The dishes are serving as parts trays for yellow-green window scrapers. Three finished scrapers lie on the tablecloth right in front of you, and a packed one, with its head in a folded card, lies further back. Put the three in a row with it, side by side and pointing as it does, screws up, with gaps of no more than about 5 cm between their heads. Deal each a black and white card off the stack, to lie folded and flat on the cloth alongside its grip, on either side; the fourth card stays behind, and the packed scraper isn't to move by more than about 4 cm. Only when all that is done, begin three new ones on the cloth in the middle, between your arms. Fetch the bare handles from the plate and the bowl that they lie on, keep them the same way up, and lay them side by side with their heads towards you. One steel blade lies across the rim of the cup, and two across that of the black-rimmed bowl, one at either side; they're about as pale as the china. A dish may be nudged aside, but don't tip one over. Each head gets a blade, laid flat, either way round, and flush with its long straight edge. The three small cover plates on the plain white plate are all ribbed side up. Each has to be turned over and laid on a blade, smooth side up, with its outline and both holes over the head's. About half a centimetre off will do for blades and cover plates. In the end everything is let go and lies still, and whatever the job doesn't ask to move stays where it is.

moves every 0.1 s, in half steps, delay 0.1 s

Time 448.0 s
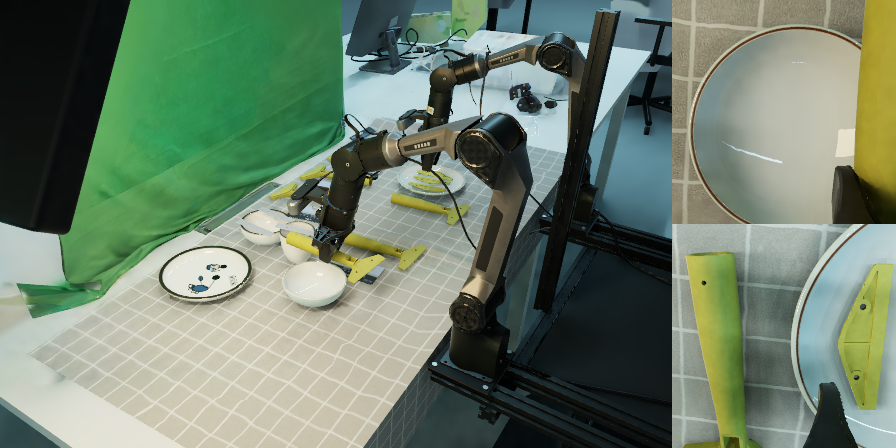C531 R557665601492600496544507590044 L498662500479596518549494587024

L548468567506508504490
L550472569504508504490
L550476569504508502490
L531480545
L531486545500504502490
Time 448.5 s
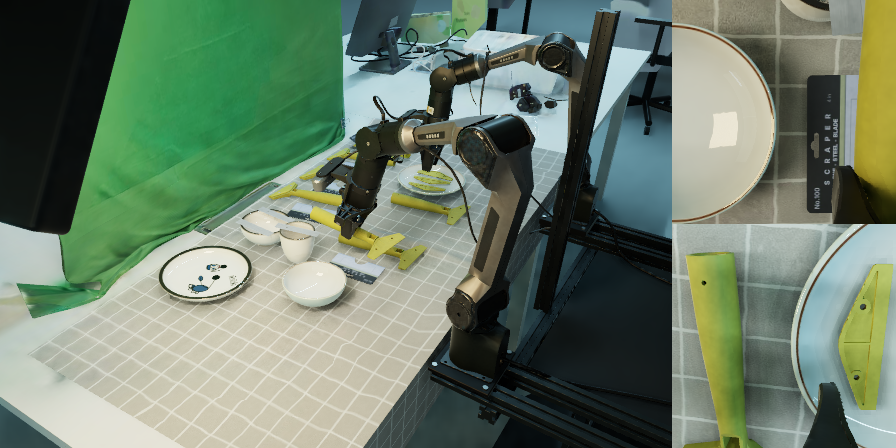C531 R557665601492600496544507590044 L508659514480595523554491584024

L535490551500506500490
L545490565500506500490
L548488569502506500490
L550488571502504500490
L550490569502504500490
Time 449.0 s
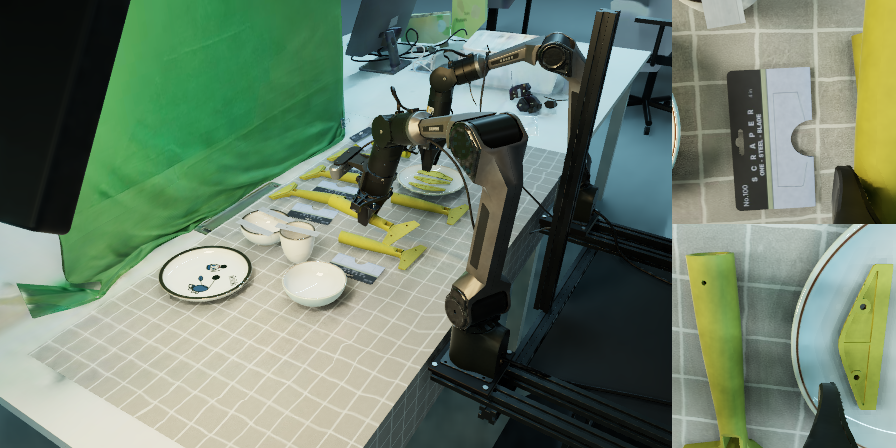C531 R557665601492600496544507590044 L517658526482595525558490581024

L531490545
L529492545
L535494553
L545496565502500502490
L548504569500498500490
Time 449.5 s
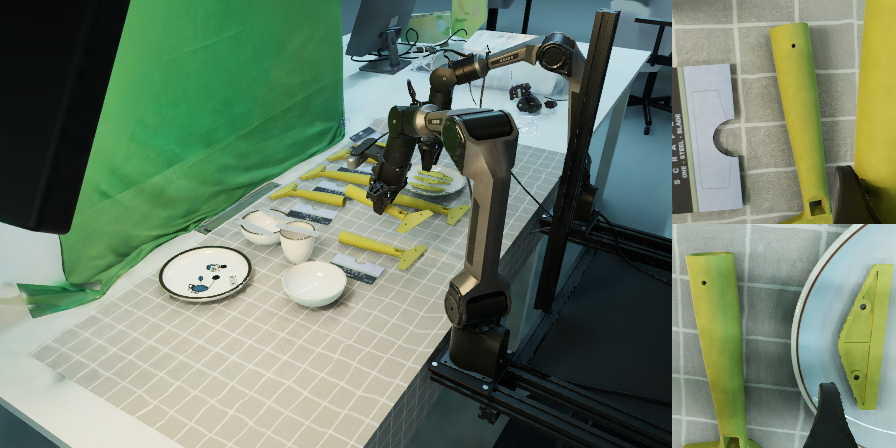C531 R557665601492600496544507590044 L527660539484595526559488580024

L548512567500494500490
L545516565498490500490
L539532557494486500490
L533544549492484500490
L527548541490482500490
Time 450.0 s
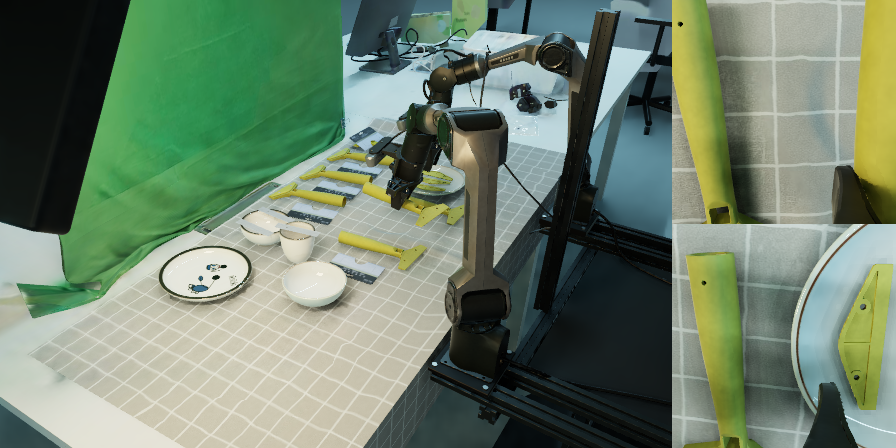C531 R557665601492600496544507590044 L536668552484597521553490584024

L517530528492486502490
L508526516492488502490
L502524508492488502490
L500526508492490504490
L500522506494492504490
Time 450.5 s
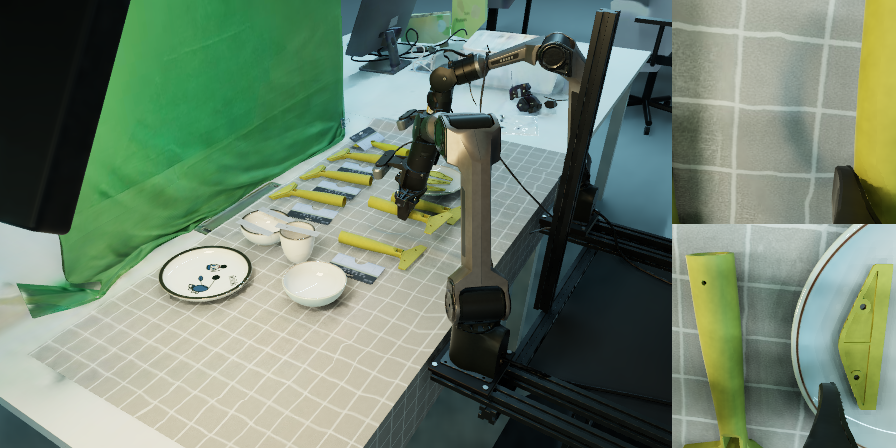C531 R557665601492600496544507590044 L539677555484598514546495589024

L500516504496494504490
L498510504498494504490
L496506506
L496506506498498504490
L496506506
